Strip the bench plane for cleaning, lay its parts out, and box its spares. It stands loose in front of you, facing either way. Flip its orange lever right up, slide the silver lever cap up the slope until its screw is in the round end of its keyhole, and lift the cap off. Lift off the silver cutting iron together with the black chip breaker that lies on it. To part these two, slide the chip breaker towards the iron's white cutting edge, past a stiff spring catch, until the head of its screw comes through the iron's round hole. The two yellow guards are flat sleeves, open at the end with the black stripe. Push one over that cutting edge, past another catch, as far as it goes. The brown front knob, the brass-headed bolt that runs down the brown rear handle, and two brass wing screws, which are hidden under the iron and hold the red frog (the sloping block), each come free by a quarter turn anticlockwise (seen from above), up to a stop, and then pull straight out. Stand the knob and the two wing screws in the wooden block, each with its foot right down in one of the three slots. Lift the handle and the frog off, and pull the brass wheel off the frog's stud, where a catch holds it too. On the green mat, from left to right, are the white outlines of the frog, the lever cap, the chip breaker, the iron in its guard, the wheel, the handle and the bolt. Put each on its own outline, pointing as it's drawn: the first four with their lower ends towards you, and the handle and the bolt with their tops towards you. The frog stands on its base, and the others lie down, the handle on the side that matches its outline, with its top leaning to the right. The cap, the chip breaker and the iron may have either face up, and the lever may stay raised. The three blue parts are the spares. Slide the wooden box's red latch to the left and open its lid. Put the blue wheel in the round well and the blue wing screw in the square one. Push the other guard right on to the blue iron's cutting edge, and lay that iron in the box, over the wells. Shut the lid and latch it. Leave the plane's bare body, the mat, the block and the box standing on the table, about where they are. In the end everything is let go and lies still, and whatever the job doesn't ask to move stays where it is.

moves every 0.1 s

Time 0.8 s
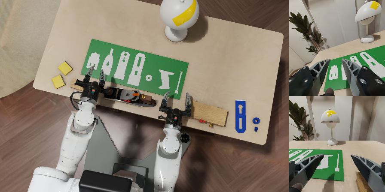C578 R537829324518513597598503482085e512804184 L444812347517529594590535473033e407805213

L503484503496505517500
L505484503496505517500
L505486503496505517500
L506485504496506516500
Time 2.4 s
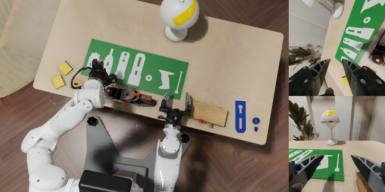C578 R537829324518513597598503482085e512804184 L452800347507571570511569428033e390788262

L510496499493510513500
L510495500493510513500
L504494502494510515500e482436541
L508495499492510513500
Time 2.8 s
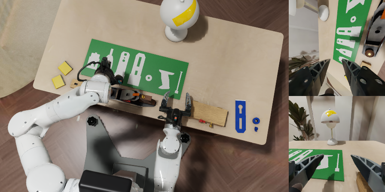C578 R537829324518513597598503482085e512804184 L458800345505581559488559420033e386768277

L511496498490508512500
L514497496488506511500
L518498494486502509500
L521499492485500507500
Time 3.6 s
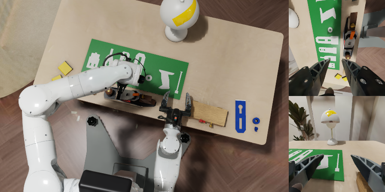C578 R537829324518513597598503482085e512804184 L475803333489598516474513404033e409735294

L517504488491499504500
L516505487495499503500
L519507481495499503500e524490500
L521507479496500502500
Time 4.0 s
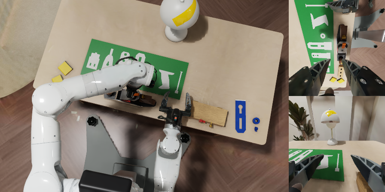C578 R537829324518513597598503482085e512804184 L483805325485599506475502403033e420730294

L513504488498499502500
L509504490e521462493
L507502492e519464492
L503501494503500502500e515476493
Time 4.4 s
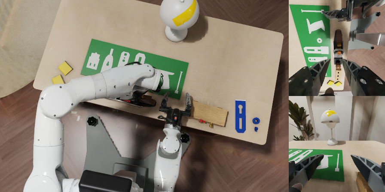C578 R537829324518513597598503482085e512804184 L488807320485599504476500403033e428720292

L503501495
L503501495
L504501495
L504501495
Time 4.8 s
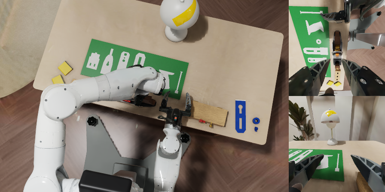C578 R537829324518513597598503482085e512804184 L490808318484599505476501403033e431717291

L504502495
L503502496
L502501498
hold
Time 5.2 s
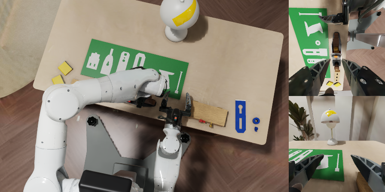C578 R537829324518513597598503482085e512804184 L491808317484599505475501403033e433716290

hold
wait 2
L498507501499499501500
L496514501
L496515500
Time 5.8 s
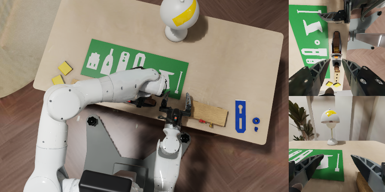C578 R537829324518513597598503482085e512804184 L491811317483598504476500403033e433717290

L497512500e504499499
L497510501e505495498
L497508502
L498508501
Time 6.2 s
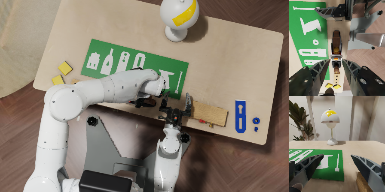C578 R537829324518513597598503482085e512804184 L490815317483598504477500403033e435717290

L499508500
L499508500e507495497
L499507500e508491495
L497503503
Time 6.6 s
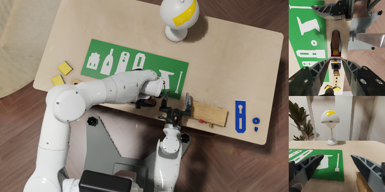C578 R537829324518513597598503482085e512804184 L489818317483598504477499403033e437716289

L498501502
hold
hold
hold
L500500500500500500467
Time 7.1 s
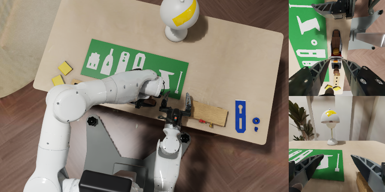C578 R537829324518513597598503482085e512804184 L489818317483598504477500403026e437716289

L500500500500500500467
L500500500500500500481
L500500500500500500489
L500500500500500500489
L500500500500500500489
L499499500498500492490
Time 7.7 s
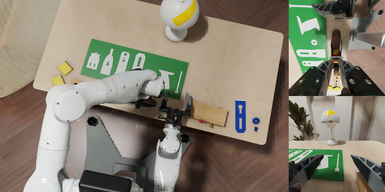C578 R537829324518513597598503482085e512804184 L489818317485599504476500403012e434716290

L497497500496500484490
L494497501495499480490
L495497500495500480490
L494498500495500481490e456502499
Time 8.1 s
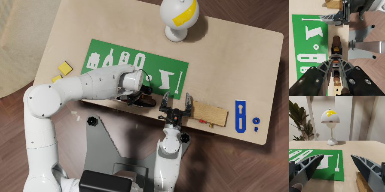C578 R537829324518513597598503482085e512804184 L488817318512599497476500403012e416717292

L494498500495499481490e459504497
L493499501495499482490
L493500501495499482490
L493500501496499481490
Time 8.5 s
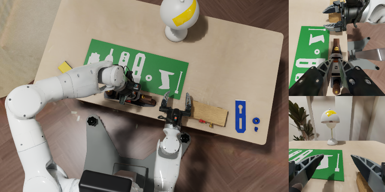C578 R537829324518513597598503482085e512804184 L486816318538592491476500403012e400721290

L493500501495499481490
L494501501495500481490
L493502501495500481490
L493503501495499482490
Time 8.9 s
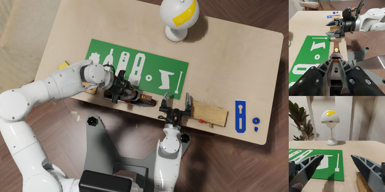C578 R537829324518513597598503482085e512804184 L484816319562577485476500403012e388729287

L493503501495499482490
L494503501495499481490e482529491
L493504502495499481490e485531492
L493505502495499482490
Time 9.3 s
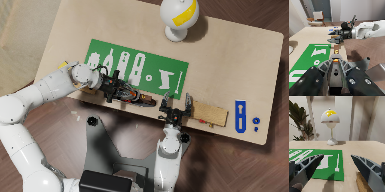C578 R537829324518513597598503482085e512804184 L482816319581556480476501403012e382739284

L493506502494499482490
L493506502494499482490
L494507502495499482490
L495508501495499482490
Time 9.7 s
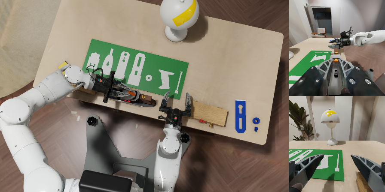C578 R537829324518513597598503482085e512804184 L480817319593530477476500403012e383750283

L495508501495499482490
L499505501497499490490
L503501500
L506494499
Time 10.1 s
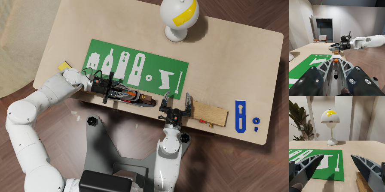C578 R537829324518513597598503482085e512804184 L481818319596517477477500403012e385757282

L506493498
L503495499
hold
hold
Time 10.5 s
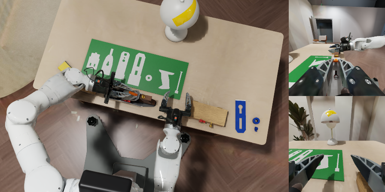C578 R537829324518513597598503482085e512804184 L482817319596517477477500403012e385756282

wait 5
L499499500
L498499500
L497498501
L497497501
L497497501
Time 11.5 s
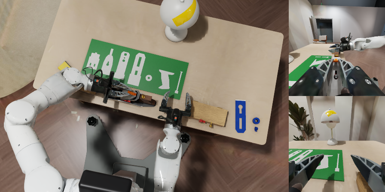C578 R537829324518513597598503482085e512804184 L481816319596517477477500403012e384755282

L498496500
L497495501
L495494501
L497496501
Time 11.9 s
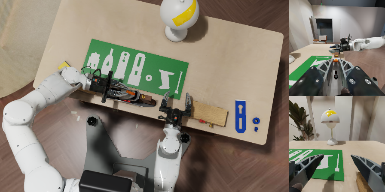C578 R537829324518513597598503482085e512804184 L479815320596517477477500403012e383754282

L497496501
L496495501
L496496501
L499498500
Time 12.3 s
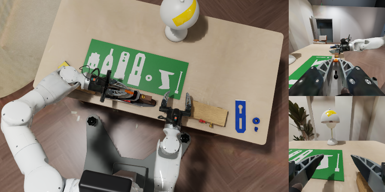C578 R537829324518513597598503482085e512804184 L478813320596517477477500403012e382753281

hold
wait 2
R502496503495500501485 L497494501
R504491506491499503485 L495488501
R508475513489499503491 L491487509498498504490
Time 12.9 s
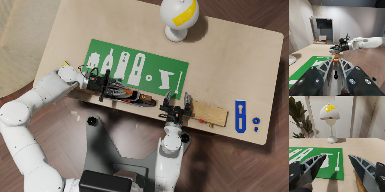C578 R537828325517525595598504482070e513805186 L476811321596518478477499403012e381752281

R511468517486499503500 L489488514497497507490
R508470515492499502500 L491491512498498505490
R507474512493498500500 L490498517497497507490
R506480509487497500500 L486504527495495511490
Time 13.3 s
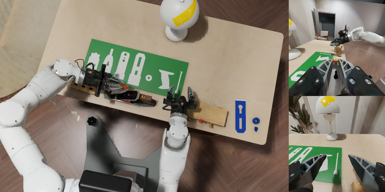C578 R540820329513543589599503484070e517806195 L472809327594528481483491402012e379748281

R506474511492498500500 L489502526497495509490
R504477509492496496500 L491505526496494510490
R502483505487493493500 L489511529494492513490
R501483506493495495500 L493505521497494508490
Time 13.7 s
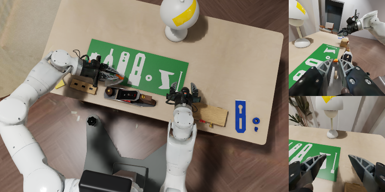C578 R542813332511555583599496490070e528805205 L467811338591541487494483402012e382745283

R500487503494494494500 L493506519497494508490
R499495500494495495500 L495506512497496506490
R502495498489492490500e597453515 L494506518497494508490e504501502
R499494497487489488500e589441523 L493511522495490512490e504499503
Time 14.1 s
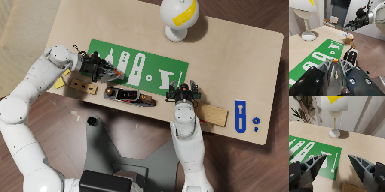C578 R540810332507562578600490499070e553795210 L464815345586551493506477403012e383744284

R500492497486488487500e576433529 L493510526495488513490
R501492497487487487500e556435528 L493510522496488512490
R499492498489487488500 L493510521496487512490
R495494497489487490500 L494510518496487511490
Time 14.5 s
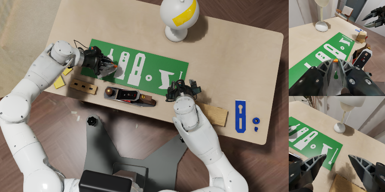C578 R538808330503575566595478521070e575770220 L460819355575566505530474408012e385742285

R494494497490487491500 L496509517497487511490
R495495497490486492500 L496510515497486510490
R493497495490486492500 L497509514497486510490
R493497495491486492500 L498509513498486509490
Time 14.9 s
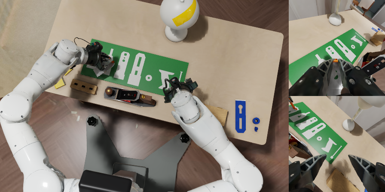C578 R533808328498584554586474544070e580749229 L457824362561577517553476418012e386741286

R490498495490485493500 L499508514499485508490
R489498495490485494500 L499509512500484508490e501508500
R488499495491485494500 L499510510500485508490e502511500
R486501495491485495500 L501510508500485506490
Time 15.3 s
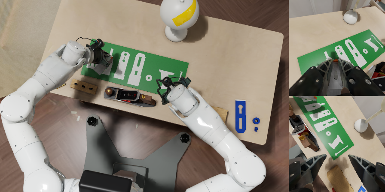C578 R527808325494591540572476566070e578734237 L455827368545584531573484434012e387743286

R484502494491485496500 L499510509501484506490
R483503494492485496500 L501511506502484505490
R481504494492484497500e481469521 L501511506503484505490
R478505494491484498500e477467523 L502512505503484504490
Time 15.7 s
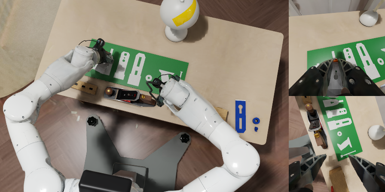C578 R518810321489596526553484583070e572725246 L453831373529585544589494455012e389747287

R481505496491484498500 L503512504504484504490
R475507496492484499500 L502513502504485503490
R471508495492484500500 L503512500504487503490
R467508496494488500500 L503514499502493502490
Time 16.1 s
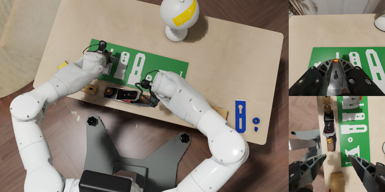C578 R506813319485598511532494594070e562719255 L452835374514583554596500474012e393751287

R470508499496492500500e475496520 L505515497
R471508497496494501500e477497517 L501514499
R481506499497496500500 L500511499
R484504500 L501507499e501508498
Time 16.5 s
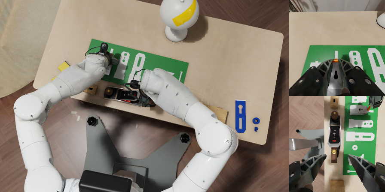C578 R496815318484599505525499597070e554718261 L453839374514583554597500474012e394753288

R485505500 L501503499e500506498
R486504500 L501502499
R489503500
R491502500e491495504
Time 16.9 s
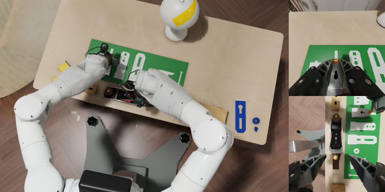C578 R491817318483598505525500597070e551719263 L453840374514583554597500474012e394755287

R492501501e490493504
R495501502
R494501502
R493502500
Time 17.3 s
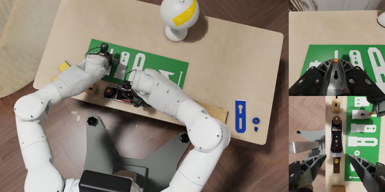C578 R488817318484599505525499597070e548718265 L453840374514583553597500474012e394755287

R495501500
Re496496501
Re497496501
R502500502
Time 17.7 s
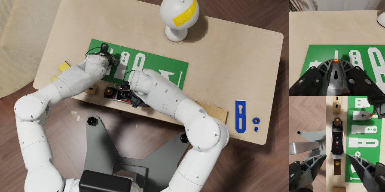C578 R487818318483598504525500597070e546717265 L453840374514583553597500474012e394755287

hold
hold
hold
hold
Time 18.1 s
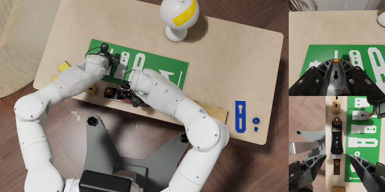C578 R487818318483599505525499597070e546717265 L453840374514583553597500474012e394755287

L500500500500500500514
L500500500500500500512
L500500500500500500509
hold
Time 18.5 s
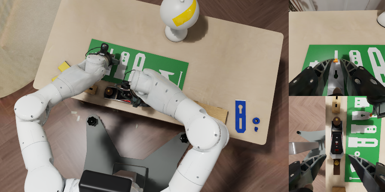C578 R487818318484599505525499597070e546718265 L453840374514583554597500474022e394755287

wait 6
R498509500500499500500
R497516501
R498517499
R498514500
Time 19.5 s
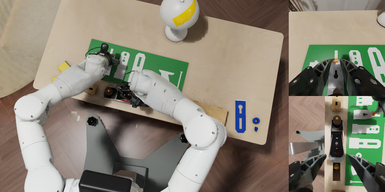C578 R486822319483598505524499597070e545720266 L453840374514583554597500474022e394755287

R498512500
R499511500
R499509500
R499508500e495500502
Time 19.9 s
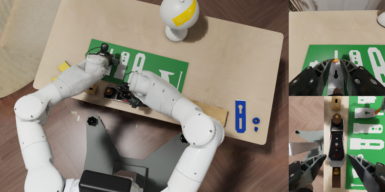C578 R485826319483598505524500597070e544722267 L453840374514583554597500474022e394755287

R499508500e494500502
R501508501
R500506501
R500504499
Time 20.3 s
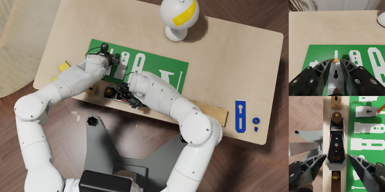C578 R485828319483599505524499597070e543723268 L453840374514583554597500474022e394755287

hold
hold
hold
R500501499500500500468
R500500499500500500468
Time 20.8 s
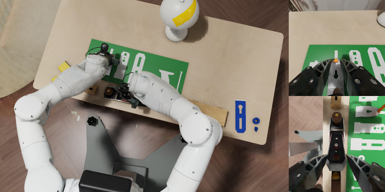C578 R485829319483599505524499597053e543723268 L453840374514583554597500474022e394755287

R500500499500500500481
R500500500500500500488
R500500500500500500488
R500500500500500500488
R497497500
R494494501
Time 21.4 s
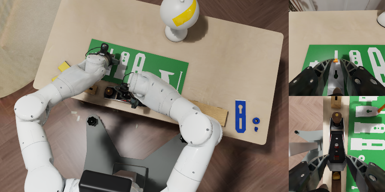C578 R485828319484599505524499597050e542723268 L453840374514583554597500474022e394755287

R490489502
R486485504
R488476505
R489467505
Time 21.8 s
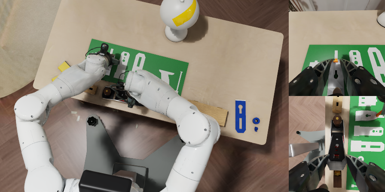C578 R482823318485599503524501597050e540721268 L453840374514583554597500474022e394755287

R493475505
R495486506
R498495503
R498495503
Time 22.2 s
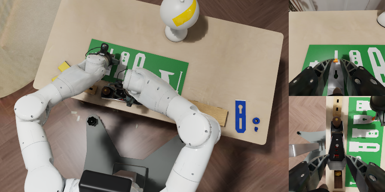C578 R481819319484599504524500597050e540718268 L453840374514583554597500474022e394755287

R498495503
R498495503
R498496503
R498497502
R499498501
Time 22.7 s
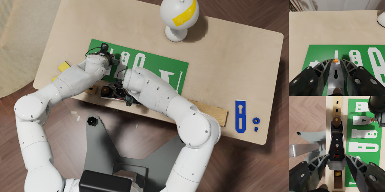C578 R480818320484599505524499597050e540718268 L453840374514583554597500474022e394755287

hold
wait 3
R502502500
R504504499
R505504498500500501490
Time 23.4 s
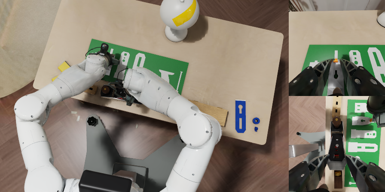C578 R481818320483598505524499597050e541718268 L453840374514583554597500474022e394755287

R506506497
R506508497e500498499
R506509497e499497500
R505505497
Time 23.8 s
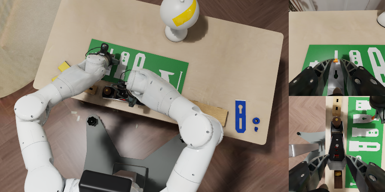C578 R482820319482598505524500597050e542717267 L453840374514583554597500474022e394755287

R504505499
R504506499
R505507498500500501490
R503508498
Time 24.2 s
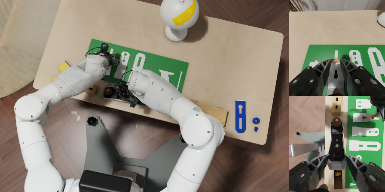C578 R484822319481598505524499597050e543718267 L453840374514583554597500474022e394755287

R502509498
R501508498
R501507499
R501506501500498499490
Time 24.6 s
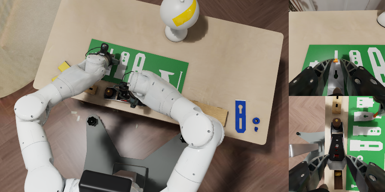C578 R484824319481598505524500597050e543719267 L453840374514583554597500474022e394755287

R501506501
R501506501500498499490
R502507500499498499490
R502506498
